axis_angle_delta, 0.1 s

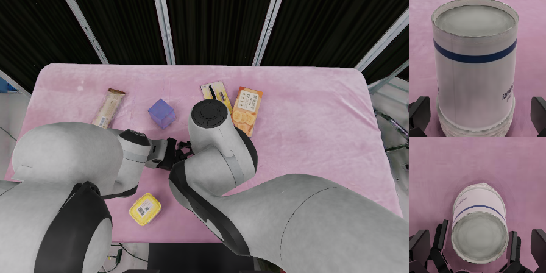R 437 -29 132, -1 -1 -100, -100 -2 1, 85. L 436 -1 39, -14 -87 -48, -99 16 1, 85. Camera 233 -16 863, 37 0 -93, 1 -100 1

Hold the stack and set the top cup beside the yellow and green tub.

right position: 0.0 0.5 -1.1; rotation: 0.91 -0.40 -0.14 0.4
left position: 0.3 -0.8 -1.8; rotation: 0.88 -0.44 0.18 1.5
